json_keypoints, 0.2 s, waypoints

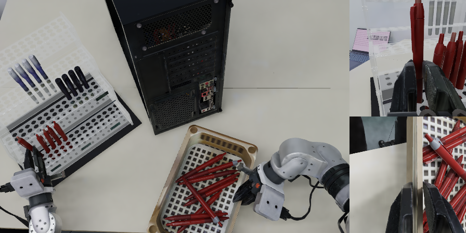R 213 -76 76, -33 56 -76, 29 83 49, 9. L 302 402 117, 93 34 11, 35 -94 -1, 8. Camera 20 3 868, 45 8 -89, 5 -100 -7
{"right": {"points": [252.2, -143.3, 167.0, 208.6, -87.7, 69.0, 216.9, -64.1, 82.8]}, "left": {"points": [190.2, 361.0, 104.0, 307.1, 388.7, 116.7, 297.3, 415.3, 117.1]}}

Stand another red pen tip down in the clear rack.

{"right": {"points": [252.1, -143.5, 166.9, 209.8, -84.2, 71.0, 215.6, -67.7, 80.7]}, "left": {"points": [191.6, 359.2, 98.0, 307.7, 389.9, 106.4, 301.0, 408.7, 107.1]}}
